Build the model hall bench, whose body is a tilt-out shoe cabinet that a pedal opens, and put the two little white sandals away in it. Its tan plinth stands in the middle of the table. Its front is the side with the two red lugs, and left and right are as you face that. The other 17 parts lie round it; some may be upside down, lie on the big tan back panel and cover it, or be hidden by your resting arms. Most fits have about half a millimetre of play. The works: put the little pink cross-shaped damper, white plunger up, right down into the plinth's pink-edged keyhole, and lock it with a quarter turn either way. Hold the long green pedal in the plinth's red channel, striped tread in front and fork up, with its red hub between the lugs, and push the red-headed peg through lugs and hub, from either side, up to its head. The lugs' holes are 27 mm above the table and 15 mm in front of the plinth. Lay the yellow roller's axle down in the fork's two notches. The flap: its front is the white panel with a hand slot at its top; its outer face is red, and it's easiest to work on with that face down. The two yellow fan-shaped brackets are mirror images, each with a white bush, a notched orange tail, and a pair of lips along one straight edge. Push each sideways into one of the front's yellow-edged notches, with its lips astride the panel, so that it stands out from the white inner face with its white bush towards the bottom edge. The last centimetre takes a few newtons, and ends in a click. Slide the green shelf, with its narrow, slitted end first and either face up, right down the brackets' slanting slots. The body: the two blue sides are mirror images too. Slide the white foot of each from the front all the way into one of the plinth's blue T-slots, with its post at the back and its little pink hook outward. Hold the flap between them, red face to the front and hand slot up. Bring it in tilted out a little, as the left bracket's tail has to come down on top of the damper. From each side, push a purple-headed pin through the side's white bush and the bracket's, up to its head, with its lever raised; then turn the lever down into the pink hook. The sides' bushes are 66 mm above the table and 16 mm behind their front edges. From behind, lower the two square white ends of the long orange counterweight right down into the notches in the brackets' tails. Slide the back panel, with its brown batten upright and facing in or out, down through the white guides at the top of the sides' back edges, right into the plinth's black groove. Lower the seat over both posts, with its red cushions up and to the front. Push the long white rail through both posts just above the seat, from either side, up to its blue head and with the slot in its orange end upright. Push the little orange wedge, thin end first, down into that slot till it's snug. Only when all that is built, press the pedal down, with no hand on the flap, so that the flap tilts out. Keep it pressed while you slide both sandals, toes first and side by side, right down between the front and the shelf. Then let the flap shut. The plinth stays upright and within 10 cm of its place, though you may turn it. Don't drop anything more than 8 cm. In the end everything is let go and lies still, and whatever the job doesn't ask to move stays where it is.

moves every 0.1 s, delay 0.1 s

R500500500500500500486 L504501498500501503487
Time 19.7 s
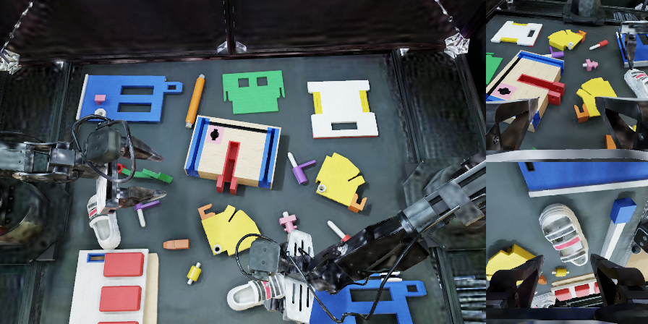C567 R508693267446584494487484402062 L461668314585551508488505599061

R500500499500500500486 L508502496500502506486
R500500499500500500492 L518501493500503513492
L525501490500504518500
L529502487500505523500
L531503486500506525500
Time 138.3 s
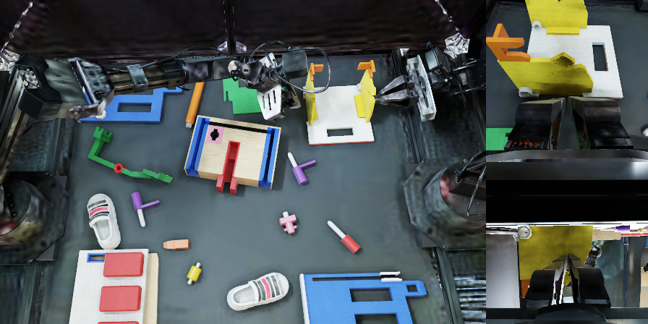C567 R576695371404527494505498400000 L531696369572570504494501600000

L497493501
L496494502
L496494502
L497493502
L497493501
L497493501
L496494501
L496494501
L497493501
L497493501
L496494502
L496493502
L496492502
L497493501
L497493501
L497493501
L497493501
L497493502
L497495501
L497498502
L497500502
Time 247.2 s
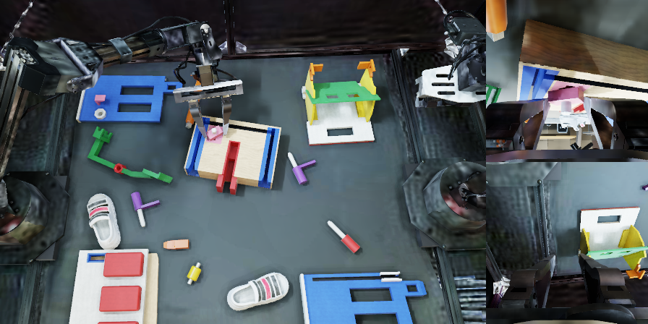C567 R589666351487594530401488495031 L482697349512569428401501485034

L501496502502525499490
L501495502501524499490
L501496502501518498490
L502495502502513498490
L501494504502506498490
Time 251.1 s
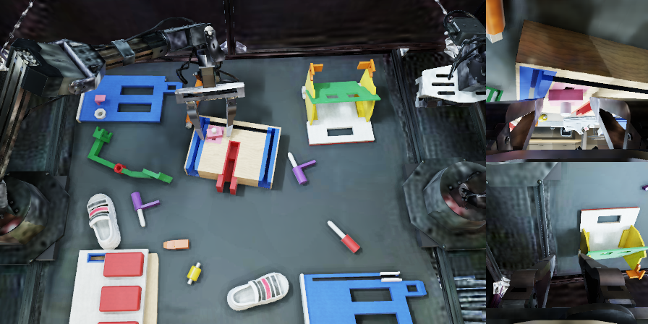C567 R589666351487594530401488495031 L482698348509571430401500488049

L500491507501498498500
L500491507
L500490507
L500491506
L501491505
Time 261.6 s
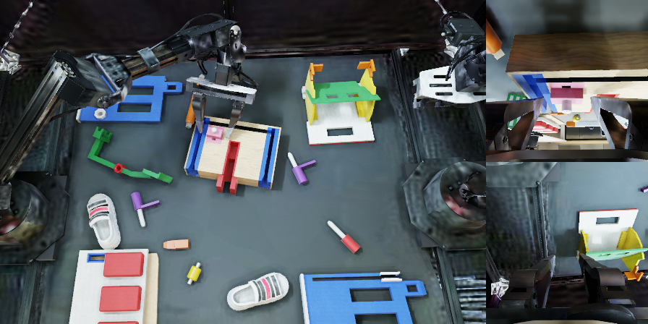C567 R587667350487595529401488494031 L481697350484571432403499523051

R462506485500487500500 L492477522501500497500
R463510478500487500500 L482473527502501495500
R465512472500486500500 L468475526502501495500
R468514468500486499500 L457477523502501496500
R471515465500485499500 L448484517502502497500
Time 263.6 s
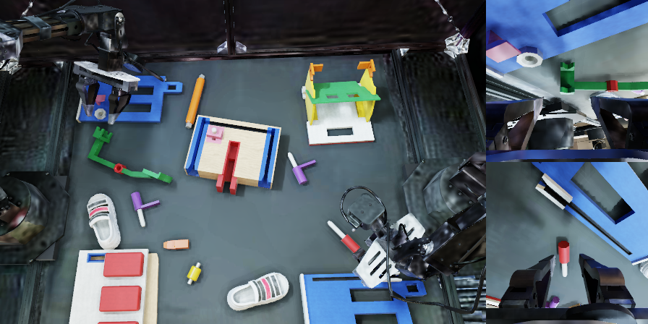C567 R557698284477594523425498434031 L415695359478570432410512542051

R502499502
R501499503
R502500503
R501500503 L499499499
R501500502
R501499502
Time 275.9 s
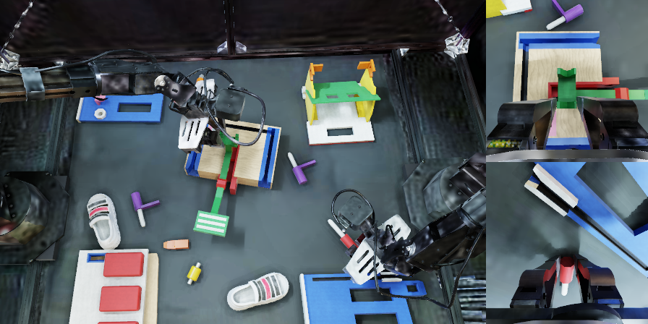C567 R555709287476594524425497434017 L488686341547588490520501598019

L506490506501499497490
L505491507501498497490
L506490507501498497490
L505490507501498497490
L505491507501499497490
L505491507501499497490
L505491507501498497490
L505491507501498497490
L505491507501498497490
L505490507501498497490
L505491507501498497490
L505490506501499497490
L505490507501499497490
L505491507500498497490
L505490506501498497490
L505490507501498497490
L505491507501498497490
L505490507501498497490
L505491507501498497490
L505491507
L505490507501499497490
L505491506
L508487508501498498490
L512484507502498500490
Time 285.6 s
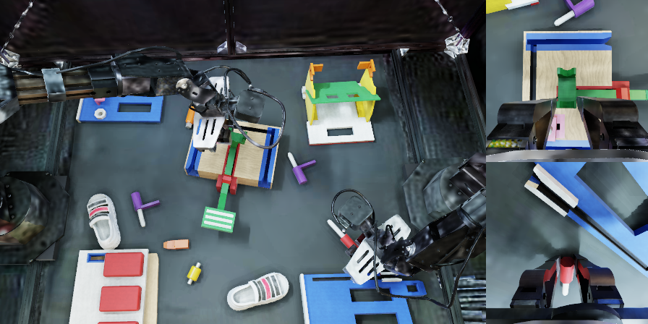C567 R555709287476594524425497434017 L492686343536593497518497598019

L498502499
L498502499
L498502499
L498501499
L498502499
L498502499
L498502499
L498502498
L499502499
L499502501
L502500501
L506496501500500499490
L507497501
L507497501
L507496501
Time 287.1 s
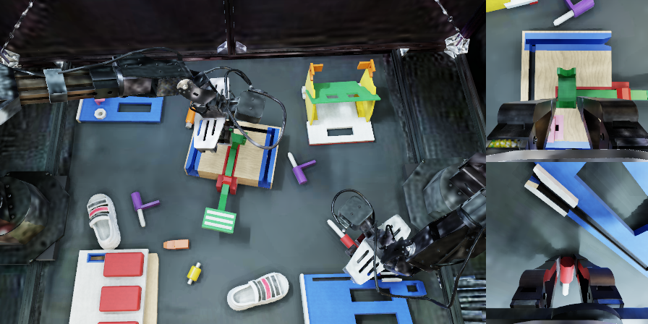C567 R555709287476594524425497434016 L492686342535594496518498598019

L507496502
L506495503
L503495504501500497490
L503495504501500495490
L502495504500499494490
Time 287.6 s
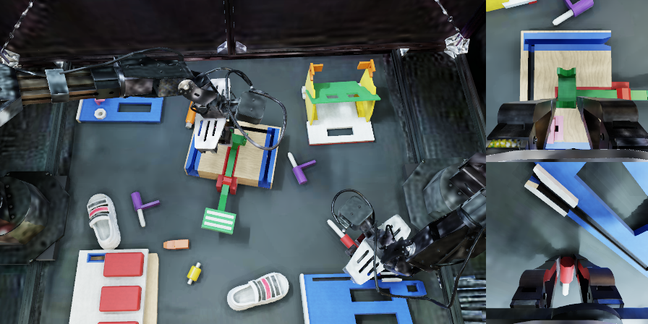C567 R555709287476594524425497434016 L492687342535593496518498598019

L502495503500500494490
L502495503500500495490
L501497501501500497490
L502499499501501498490
L501501498500501499490
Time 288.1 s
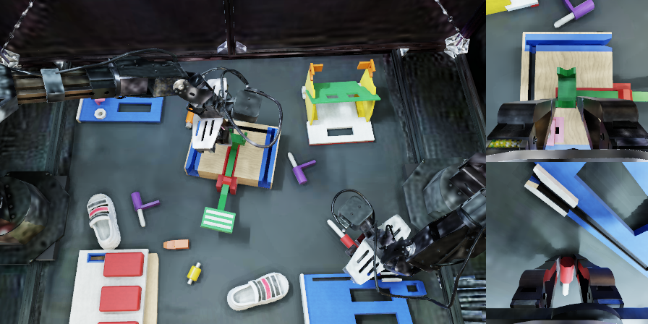C567 R555709287476594524425497434016 L492687343539592495517498598019

L501501497
L501500498
L501500498
L500500498
L501499498
L501500498
L501499497
L501500498
L501500498
L500500498
L501500498
L501500498
L501500498
L502497499501501498490
L502494500501501496490
L501495503501500494490
L499497505500500493490
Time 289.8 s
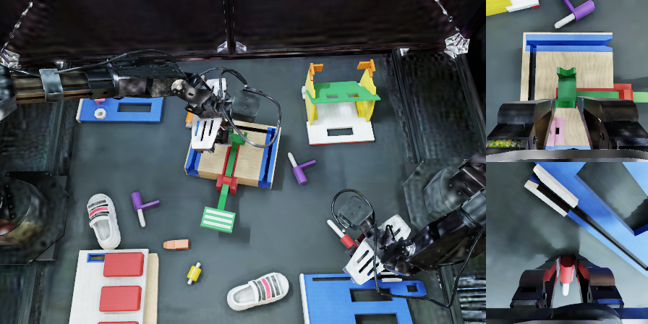C567 R555709287476594524425497434016 L492688343541591495517498598019

L500497504500500494490
L499498504500500494490
L500499504500500493490
L499499505500499494490
L499499504500499495490
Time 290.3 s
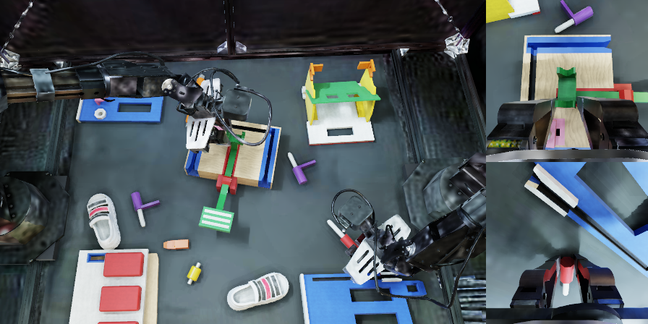C567 R555709287476594524425497434016 L491688343548587493518498598019

L500501502
L500502501500500499490
L500503498
L500503499
L500503499
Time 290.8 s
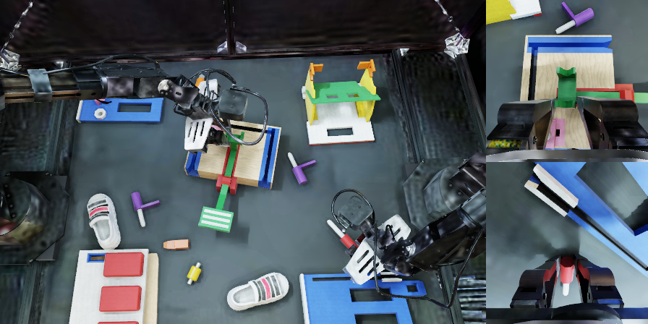C567 R555709287476594524425497434016 L491689343551586493517497599019

hold
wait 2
L500502499
L500502500
L501504501
L502506501
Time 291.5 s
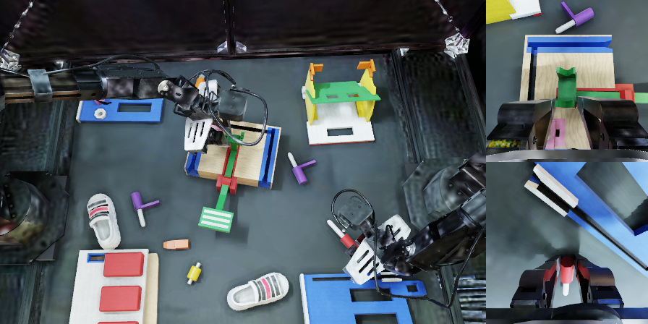C567 R555709287476594524425497434016 L491689343551586494517497598019

L501507501
L501506500
L501505500
L499505498
L499505498
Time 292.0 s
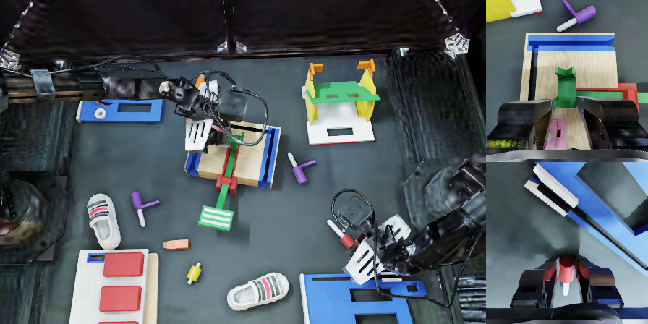C567 R555709287476594524425497434016 L491690344551586494517497599019

L499504497
L499503497
L499503497
L499503497
L499504497
L499503497
L500502497
L499503497
L499503497
L499503497
L499503498
L500503497
L500503498
L499503497
L499503498
L500502498
L500503497
L500502497
L499502498
L499502498
L499502498
L499502498
L500502497
L500501498
L499501498
hold
L499497499
L499495499501501499490
L499495499
L498496498
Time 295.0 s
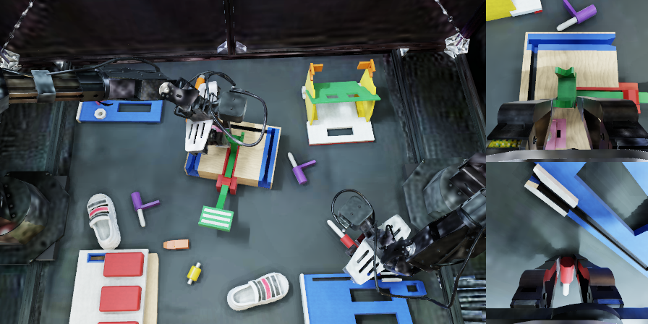C567 R555709287476594524425497434016 L491691344551586494517497599019

L501495498
L504494501
L502496500500500500490
L499499499
L498500498499500501490
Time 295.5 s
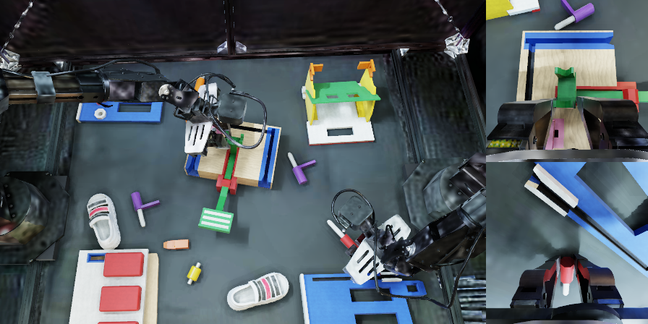C567 R555709287476594524425497434016 L490692343551586494517497598019

L498499499
L498499499
hold
L499498501
L500498501
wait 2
L499498501
hold
L499498501
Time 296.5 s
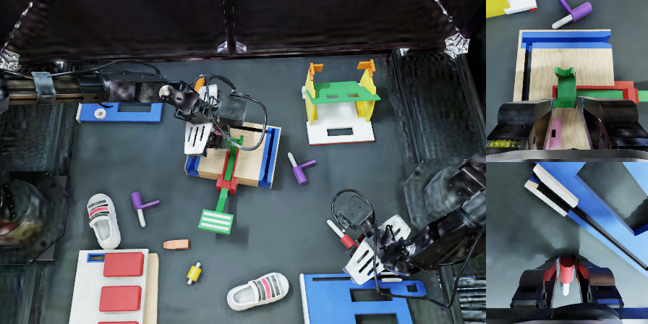C567 R555709287476594524425497434016 L490692342550586493518498598019

L499498501
L499498502
L499498502
L499498502
L499498502
L499498502
L500498502
L499498502
L499498502
L499498502
L499498503
L500498503
L500498502
L500498502
L500498502
L501495504503499498490
L502492504505499497490
L502493504508499496490
L503493505510498495490
L502495505509498496490
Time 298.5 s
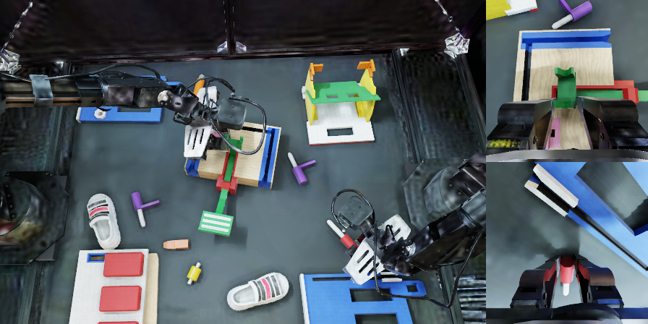C567 R555709287476594524425497434016 L490692342551586497518493598019

L503494505507498496490
L501497504504499498490
L500499502
L499501502501499500490
L500499503
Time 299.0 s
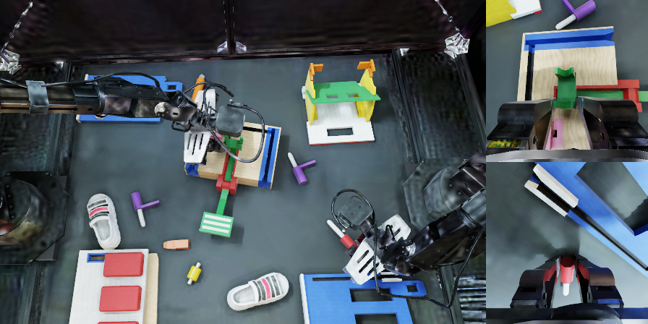C567 R555709287476594524425497434016 L490692342552585503517485597019

L500500504
L500500503
L500500502
L500500503
L500499503
L500500503
L499500503
L500500503
L500500503
L501496507500498498490
L501492509501498498490
L503490509501498497490
L505487510501498497490
L505489510501498497490
L505487511501498497490
L504490509501498497490
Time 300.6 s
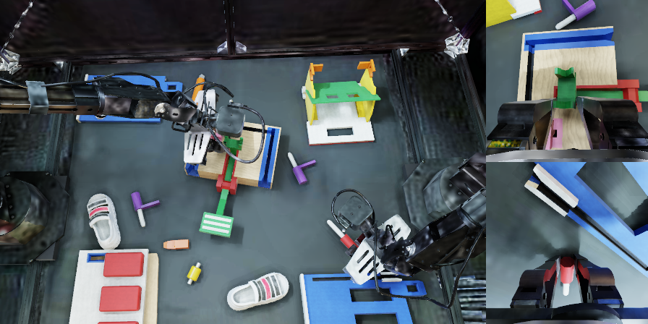C567 R555709287476594524425497434016 L490692342552585504518485597019

L503493507500498498490
L502495506
L501498505500499499490
L500499505
L500499504
L500498505
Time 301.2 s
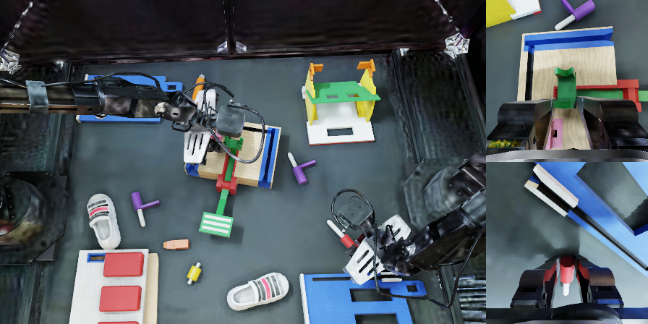C567 R555709287476594524425497434016 L490692342552585503518485597019

L500499504
L501498505
L500499505
L500499505
L500499505
L500499505
L500499505
L500498505
L501498505
L500499505
L501498504
L501498504
L501498505
L500498504
L501498505
L500498504
L500499505
L500499505
L500498505
L500498505
L500498504
L501498504
L501498504
L503492508501498498490
L505487511501497497490
L505487512501497497490
L505488511501498497490
L505491510501499497490
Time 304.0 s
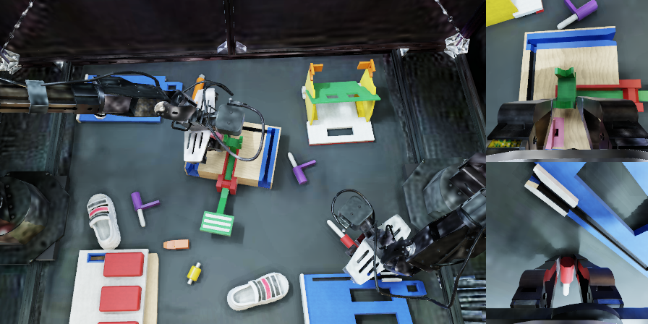C567 R555709287476594524425497434016 L490692342552585504517485598019

L505495509501499498490
L505494508
L505494508
L503496506501499499490
L502498503500500500490
L501499501
L501500501
hold
hold
hold
L501499502
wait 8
R499495501
R499490501501500500490
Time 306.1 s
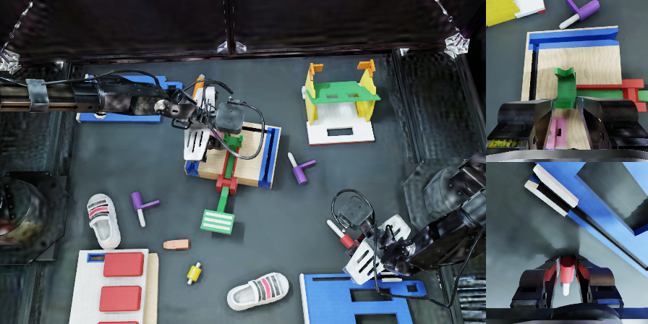C567 R555709287476594524425498434016 L490692343552585504517485598019

R491480502503497500490
R484472501504494501490
R464470505511488501490
R448474511518483500490
R435483522524480496490
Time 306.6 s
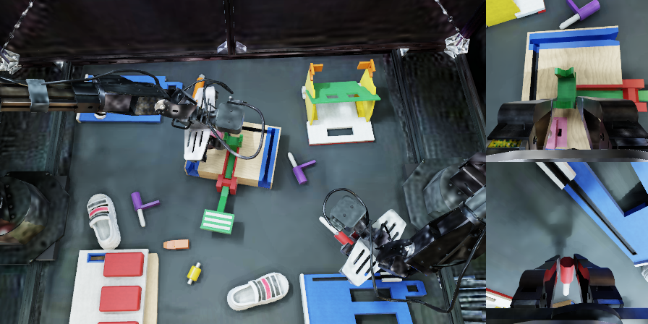C567 R551701288474592528431503428016 L490692343552585504517485597019

R430490531528480493490
R433499540530482489490
R439504545531483487490
R452508545527486486490
R462508543524489486490
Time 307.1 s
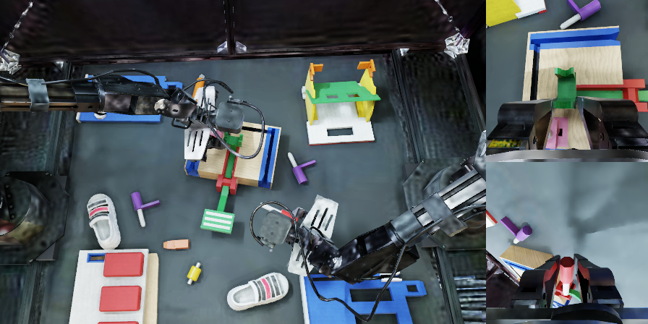C567 R522700303473576559463548421016 L490692343552585504517485597019

R478507536519491487490
R489504530516493488490
R497502521511494491490
R502500515508496493490
R500497507504498498490
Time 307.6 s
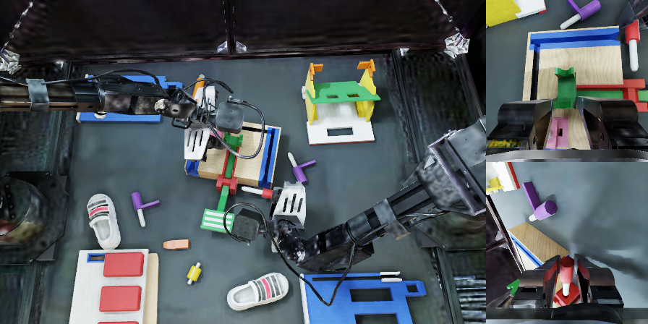C567 R515704317479564574486573433016 L490692343552585504517485597019

R497495502501500501490
R497494501
R498495501
R497496501
R497495501
R497495501
R498495501
R497495501
R497495501
R497495501
R497495501
R497495501
R497495501
R497495501
R497495501
R497495501
R498496501
R498497499
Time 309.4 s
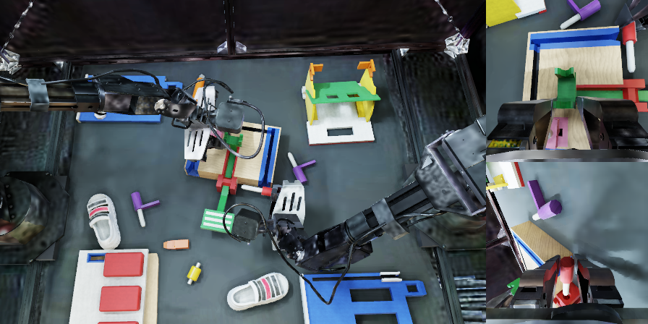C567 R515704318479563575487574434016 L490692343552585504517485597019

R498497499
R498497499
R498497499
R499497500
R499497500
R499497500
R499497499
R498497499
R497500500500499500490 L500498499501500499490
R496503501 L500496499502499498490
R497503501 L500496499
R497504502 L499496497
R496504502500499499490 L498497496501499498490
R497502502 L497500495
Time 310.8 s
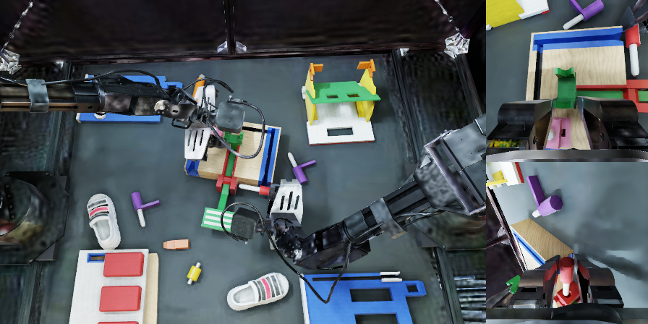C567 R514704318478562575487574434016 L490692344553585506516483597019

R498500502500500501490 L498502494500500499490
L498503495
L498502495
L498502494
L498502495
